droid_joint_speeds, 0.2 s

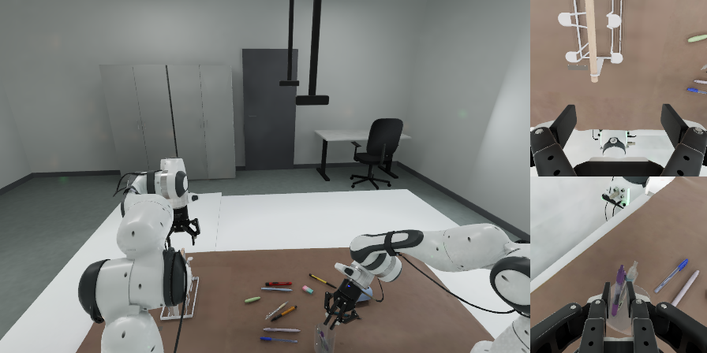R joints 42 -14 -20 -145 48 115 -133, 289 -100 141, -43 62 -66, 78 62 8, 22. L joints -4 -2 3 -93 -2 84 0, 513 436 337, -15 -3 -99, 5 -100 3, 88. Camera -411 180 976, 93 -7 -36, -7 -100 0

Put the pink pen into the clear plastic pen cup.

[0.00, -0.07, 0.22, 0.28, -0.54, 0.00, 1.00, 0.75, 0.00, 0.00, 0.00, 0.00, 0.00, 0.00, 0.00, 0.00]
